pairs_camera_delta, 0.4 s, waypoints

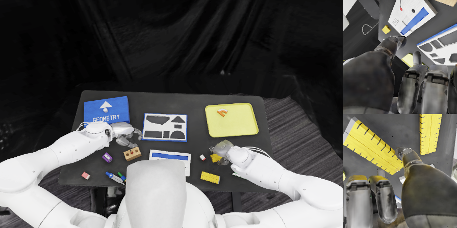R 245 233 1093, 4 49 87, 31 82 -48, 39, tips -47 -73 200, -46 -121 200, -22 -77 99, -3 -78 93, 16 -85 82. L -172 141 1023, 44 63 64, 34 -78 52, 26, tips -47 75 197, -49 109 196, -28 75 100, -8 77 94, 9 86 86. Camera 1154, 0 -43 -90

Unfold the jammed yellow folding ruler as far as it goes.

R: position x=-18 y=-9 z=-17 rotation rx=-5.8 ry=-5.5 rz=+3.0 grip=-11 index index_x=+0 index_y=+0 index_z=+0 | L: position x=+21 y=+3 z=-8 rotation rx=-5.4 ry=+6.3 rz=-1.5 grip=+1 ring ring_x=+0 ring_y=+0 ring_z=+0
